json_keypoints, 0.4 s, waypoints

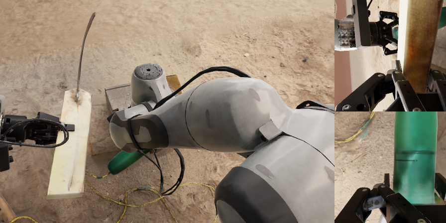R 474 -53 112, -5 9 -99, 91 42 -1, 65. L 500 160 235, -6 -93 -37, -4 38 -93, 31. Camera 59 -30 963, 52 -12 -85, -22 -98 0
{"right": {"points": [479.5, -63.5, 231.3, 435.0, -70.6, 112.2, 512.6, -35.1, 111.7]}, "left": {"points": [506.9, 271.2, 280.2, 499.0, 169.8, 211.5, 501.2, 150.5, 258.8]}}

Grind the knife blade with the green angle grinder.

{"right": {"points": [478.6, -63.8, 194.3, 454.7, -61.0, 74.5, 497.0, -44.9, 75.0]}, "left": {"points": [497.8, 281.3, 270.5, 496.7, 166.6, 233.9, 497.4, 162.1, 253.4]}}
